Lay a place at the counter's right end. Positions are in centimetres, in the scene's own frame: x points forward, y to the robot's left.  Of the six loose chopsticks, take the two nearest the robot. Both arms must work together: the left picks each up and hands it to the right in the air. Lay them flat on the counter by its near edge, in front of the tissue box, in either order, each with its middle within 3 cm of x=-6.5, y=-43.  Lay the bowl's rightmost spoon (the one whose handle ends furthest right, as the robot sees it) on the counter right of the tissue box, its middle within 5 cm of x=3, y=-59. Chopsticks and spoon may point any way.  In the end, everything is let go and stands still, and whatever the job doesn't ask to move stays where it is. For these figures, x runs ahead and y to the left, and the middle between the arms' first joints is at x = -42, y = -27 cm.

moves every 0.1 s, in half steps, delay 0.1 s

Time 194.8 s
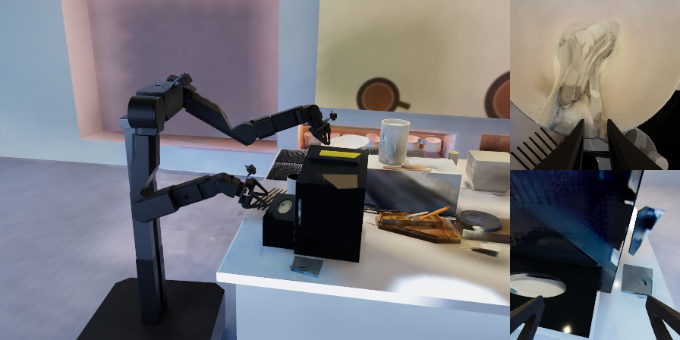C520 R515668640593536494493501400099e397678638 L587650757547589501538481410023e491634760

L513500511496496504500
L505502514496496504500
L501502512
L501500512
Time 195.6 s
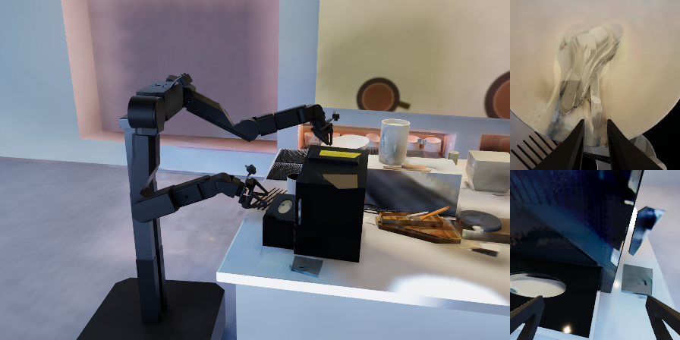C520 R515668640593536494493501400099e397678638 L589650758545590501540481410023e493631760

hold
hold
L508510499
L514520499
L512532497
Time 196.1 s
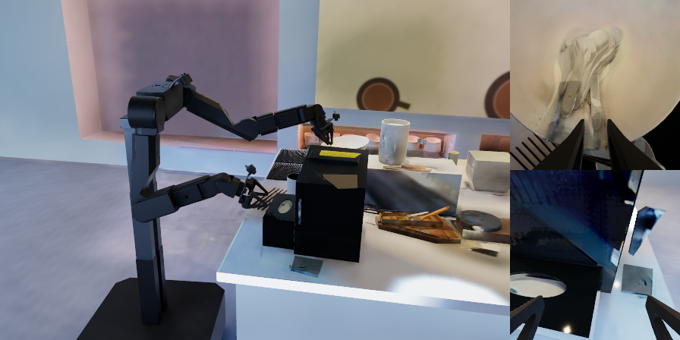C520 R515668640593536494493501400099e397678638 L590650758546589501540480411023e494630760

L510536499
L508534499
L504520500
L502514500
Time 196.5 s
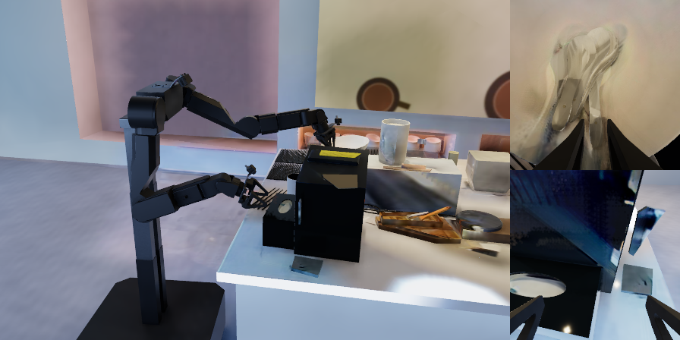C520 R515668640593536494493501400099e397678638 L592656758545589501541480411023e495628760

L502514500
L500516498
L498516498
L498520498
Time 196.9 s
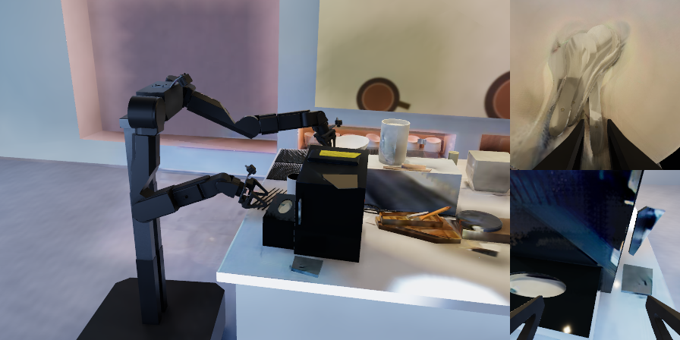C520 R515668640593536494493501400099e397678638 L592657758545589501541480411023e495628760

L498522496
L496518496
L496514496
L496512496
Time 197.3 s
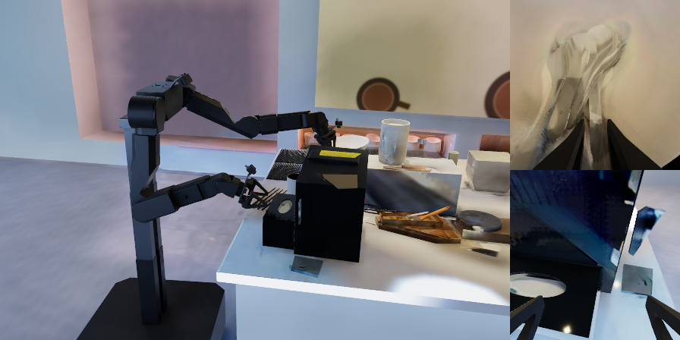C520 R515668640593536494493501400099e397678638 L593658758545589501541480411023e495628760

L496512496
L496512496
L496512496
L496512496
L498510498
L498506498
hold
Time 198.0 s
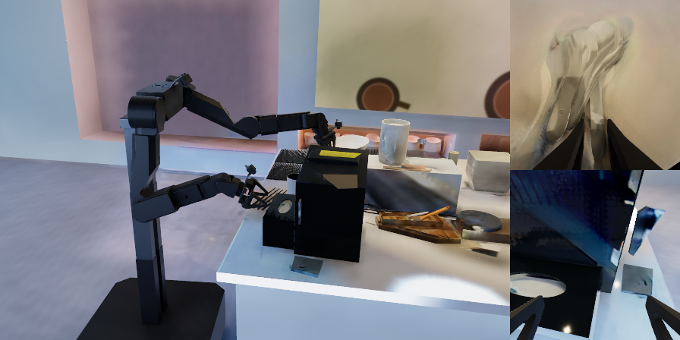C520 R515668640593536494493501400099e397678638 L592660758545589501541481411023e495628760

hold
L500502500500500500495
L500502500500500500495
L500502498498500500490
L500500500498500500491
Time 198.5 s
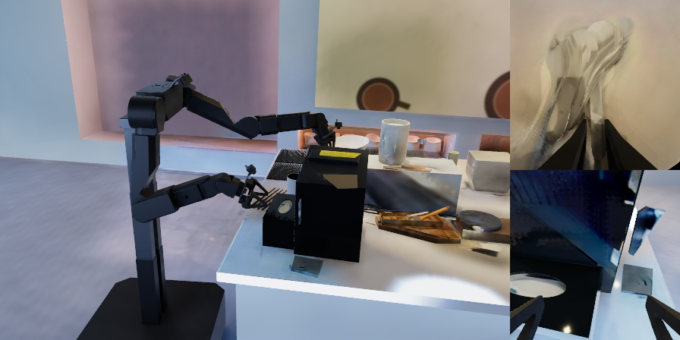C520 R515668640593536494493501400099e397678638 L592660758545589500541480411015e494628760

L500500500500500500492
L500500500500500500495
L500500500500500500495
L500500502500500500495
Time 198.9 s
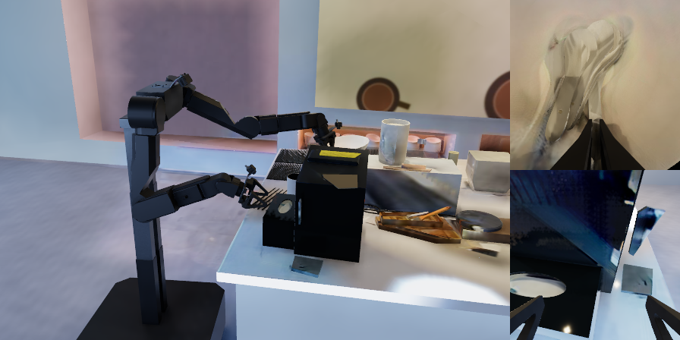C520 R515668640593536494493501400099e397678638 L592660758545589500541480411007e494628760

L500500500500500500495
L500500500500500500505
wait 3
L498496500496502504500
L496490498493504509500
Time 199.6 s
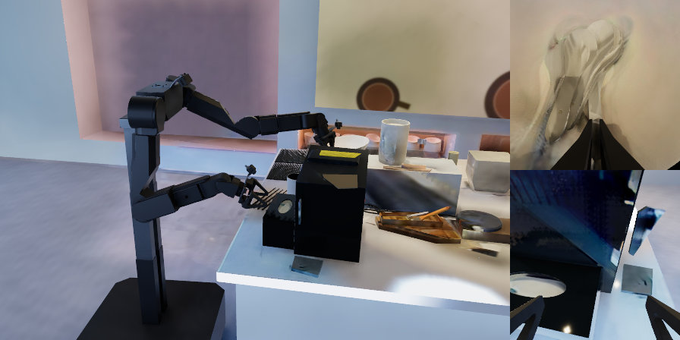C520 R515668640593536494493501400099e397678638 L592660758545590500540480411007e495628761

L492484499489510513500
L490482499487514515500
L490480501489520509500
L490478499488526505500
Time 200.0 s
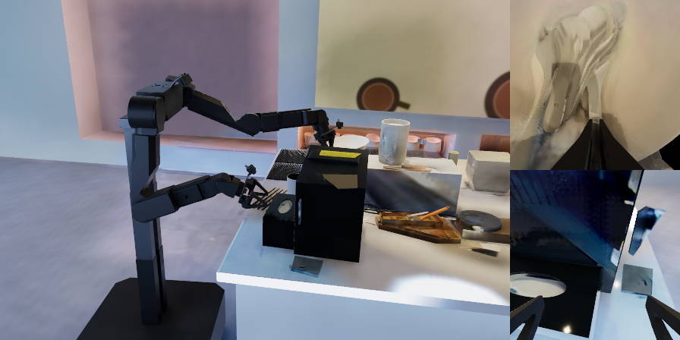C520 R515668640593536494493501400099e397678638 L590658756536593489533477409007e496625763

L494472503490526499500
L498468504492524497500
L500466504493520495500
L502460504495520494500
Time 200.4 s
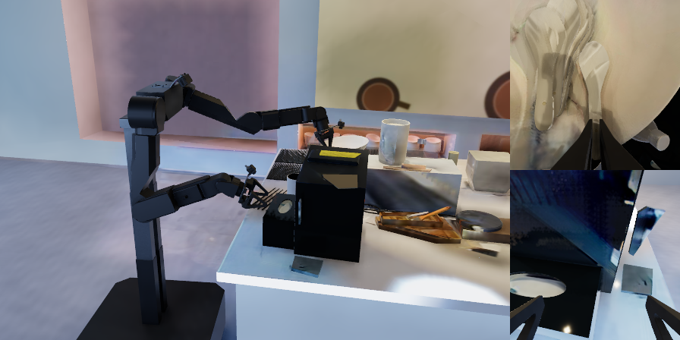C520 R515668640593536494493501400099e397678638 L588656754529593476515471406007e495625766

L500448498505520485500
L497436494510520477500
L493436493517514466500
L482452484519508464500
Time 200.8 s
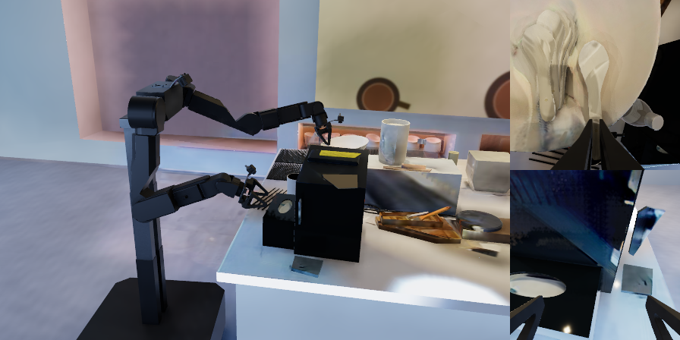C520 R515668640593536494493501400099e397678638 L586647755535590474498473404007e494629767

L486468479514506477500
L497474486507504487500
L508470497503500492500
L506472499503500494500
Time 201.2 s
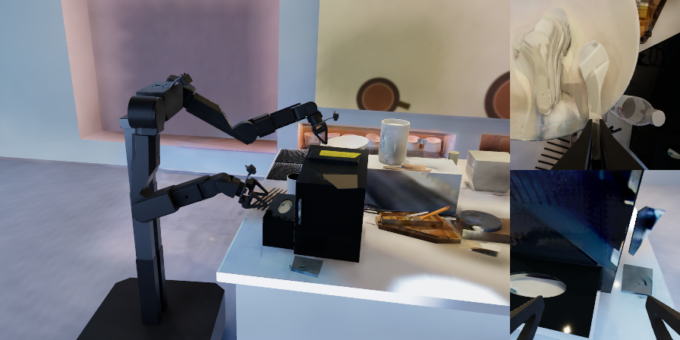C520 R515668640593536494493501400099e397678638 L584647752541588477494478403007e490635766

L506474499503500494500
L506474499503500494500
L506478497
L504484498
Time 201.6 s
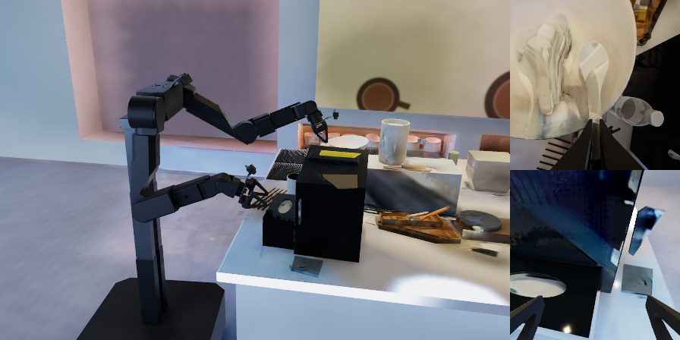C520 R515668640593536494493501400099e397678638 L584645752543588478493479402007e490635766

L502494498
hold
hold
hold
R493496507498490502460 L474502498500508496500
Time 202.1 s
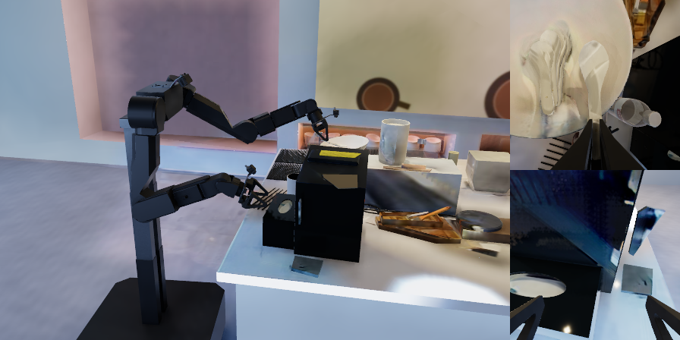C520 R515668640593536494493501400099e397678637 L584644752544587479493480402007e489636767

R487490515496482504460 L448502499499516490500
R483482514492478503468 L430510501498520484500
R481480516492474503488 L422522522511520485500
R480486518492476505500 L427512535513518485500
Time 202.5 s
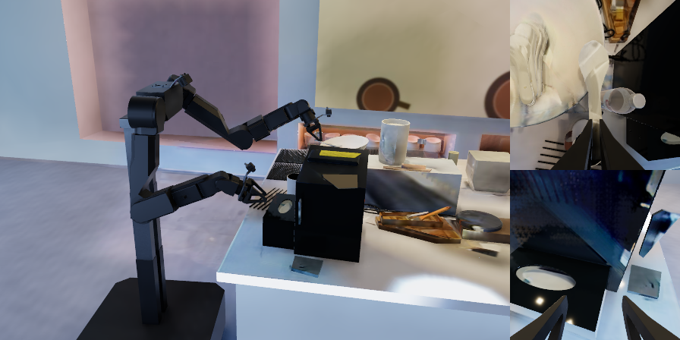C520 R513666644592539507508500400052e397677632 L573644750547583471477480405007e483643774

R481486516492476505500 L429498511504522484500
R480486524494472505500 L425504497504524484500
R484486518492476503500 L429512497503522488500
R486486517490476505500 L430518499503524492500e447512571
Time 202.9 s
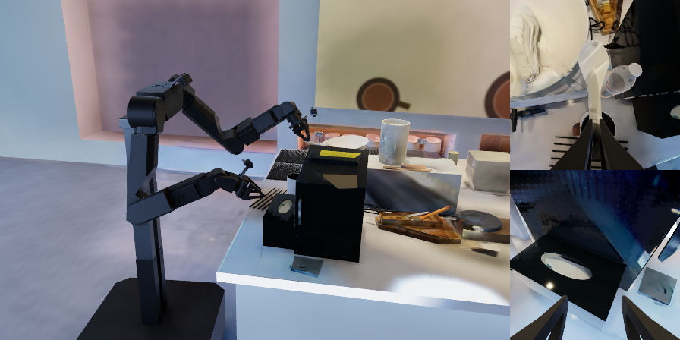C520 R509665648588543520523497403052e396674624 L561644749551579465462483409007e473649786

R484488526492472505500 L429514495503528490500e448500581
R492482519492476501500 L438518504509522493500
R492486517492476503500 L439524488504524498500
R489488527492470505500 L437524470500532496500e465492550
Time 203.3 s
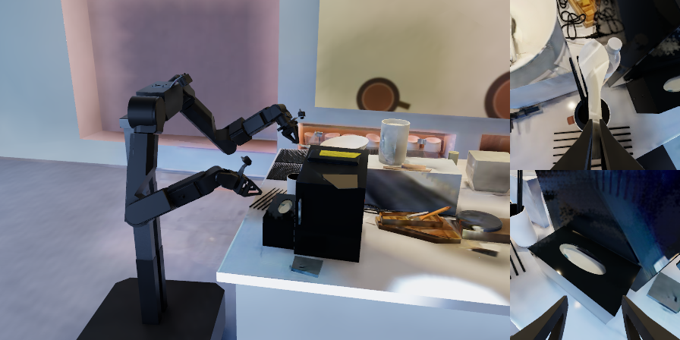C520 R506663653582548533540495408052e398671616 L549646747548576457446487417007e465650798

R492492517492476503500 L448524483502524498500e471480559
R494494517492476503500 L449534497510522501500
R490500525493470507500 L445530473502530502500
R498502516492478505500 L453530468500526504500e489478535
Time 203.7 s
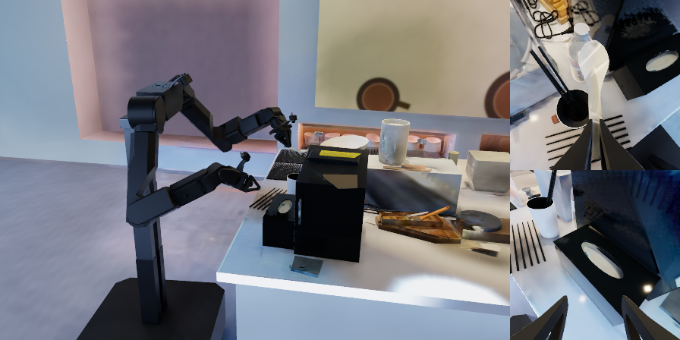C520 R504661659572551547557493418052e402667610 L539649742540575448430489429007e460648805

R499504512492480505500 L457534474503524506500e496466543
R491508527493472509500 L452536480508530503500
R498506516493478507500 L470516479502522502500
R501506514492478505500 L467520469500524504500e511474515
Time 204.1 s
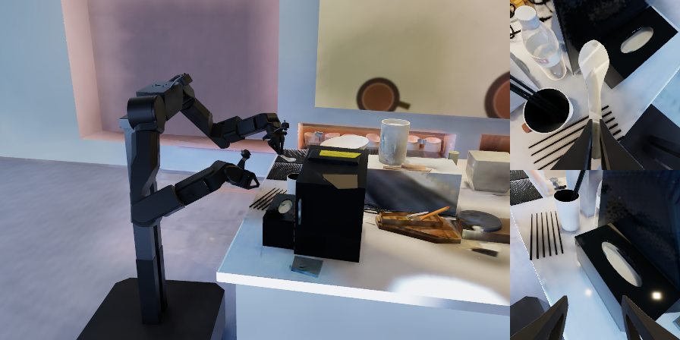C520 R502661664562555556571492430052e408664605 L530656735528577442418488444007e460645810

R494512523491472509500 L458526458500532504500e518468516
R499510514493480507500 L470528483506522503500
R504510516492480505500 L472526483503522506500
R496516524493472509500 L465530473503528506500e520482500
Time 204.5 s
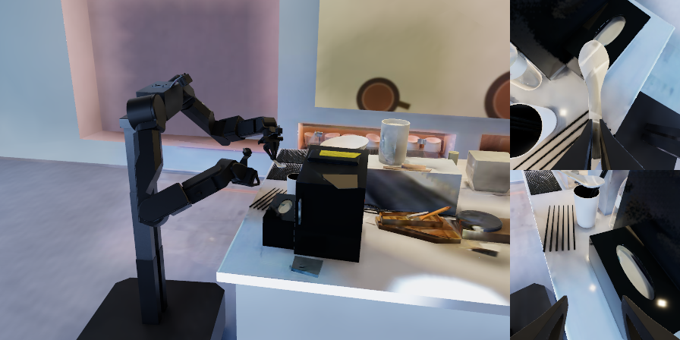C520 R501662669550559563582492443052e415661602 L522659727515577438409487462007e462641811

R502510518495478507500 L476528478503520506500e520476502
R505512514492480505500 L472528479503522506500
R496518520491472507500 L468532477503528506500
R502512516493480507500 L476528480503520508500
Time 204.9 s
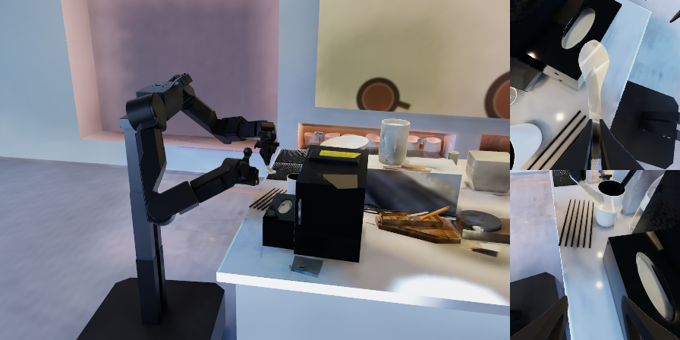C520 R500664675535563569591494460052e423658600 L514664720501578437403486480007e466639810

R505510514493482507500 L477524470501518508500e527486485
R498514518495478507500 L475522472500522504500e529480487
R504512520494480505500 L474526478504522504500
R503508512496490504500 L489520489503510506500
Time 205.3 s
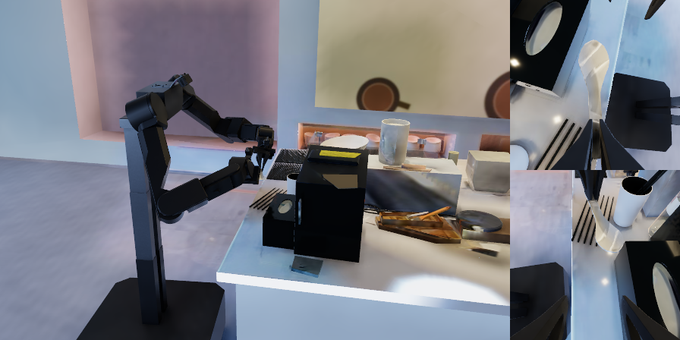C520 R500666679521568570597495476052e432655600 L507669714488578439401483498007e471637806

R501506512498490504500 L489514485501510506500
R498504516498488504500 L491512487500510504500e517486492
R504504516498488504500 L491512487500510504500e519484492
R502502518500490504500 L493512493502508502500
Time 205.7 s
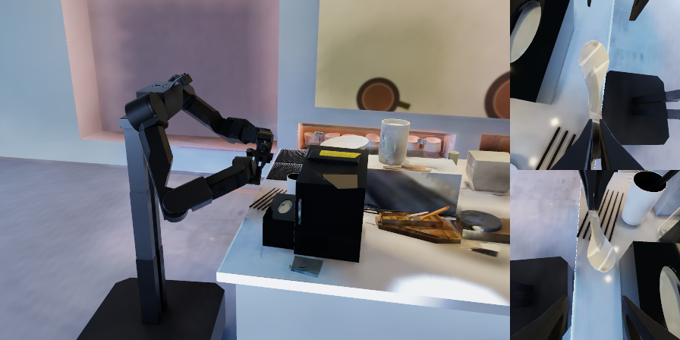C520 R499667680514570570598497483052e436653600 L504671710481578441402482507007e473637804

R502504518500492504500 L497510494500504504500
R500502518500492502500e522486500 L493510491500506504500
R502502518500492502500e524484498 L495510492500506504500
R501502510498492502500 L495508492500506502500e513488493
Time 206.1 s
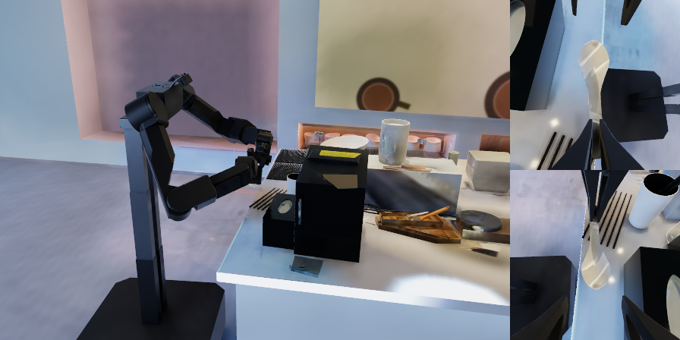C520 R499667683510570571599498488052e439651600 L502672709477578442403481512007e475636802

R502504504498494502500 L499508494e514486497
L504506502
L507504507
L507504507
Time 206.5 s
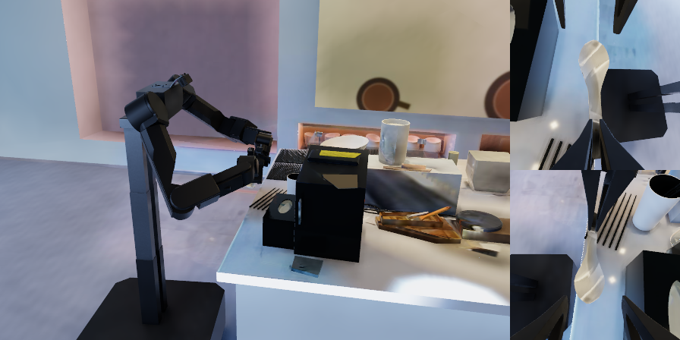C520 R499668684508571570600499490052e442650600 L500673707475578442403480515007e476635801

L507504507
L507504505
L505502506
L502500504
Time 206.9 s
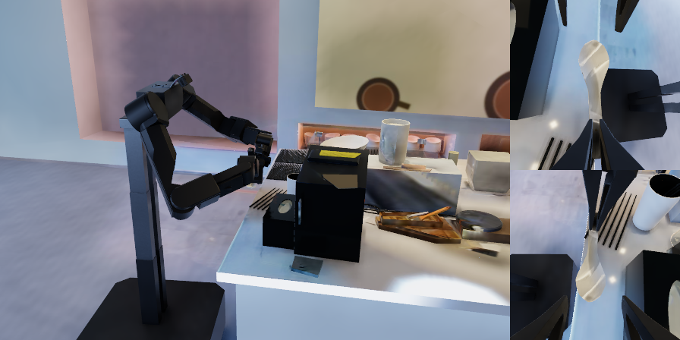C520 R499668684507571570600499491052e442650600 L501673707476578442403480514007e476635801

hold
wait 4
R499508508
R499516514
R498526524
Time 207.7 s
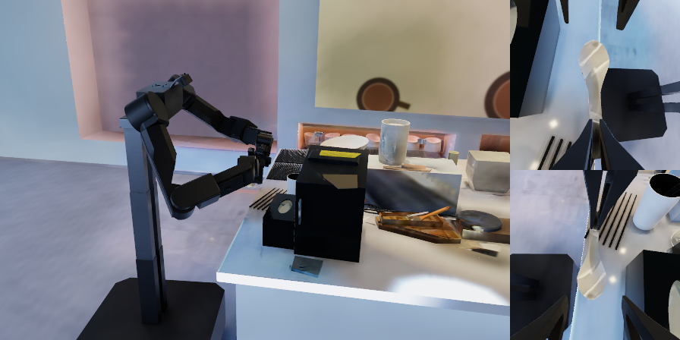C520 R500669683508571570600498490052e442650601 L501673708476578442403480513007e476635802

R497526530
R493528531
R494520519
R494516517
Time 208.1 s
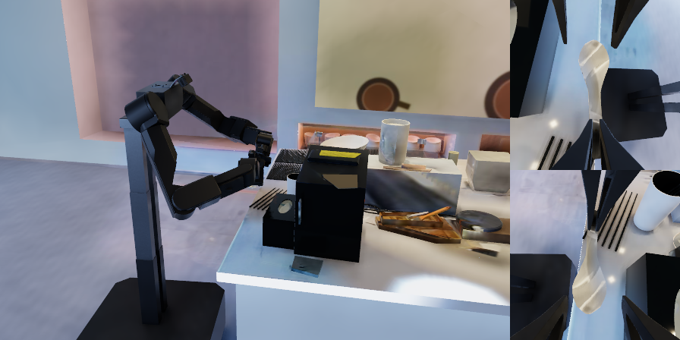C520 R500672687508571570600498491052e442652604 L501673708476578442403480513007e476635802

R496516516
R494520521
R494518521
R494518519
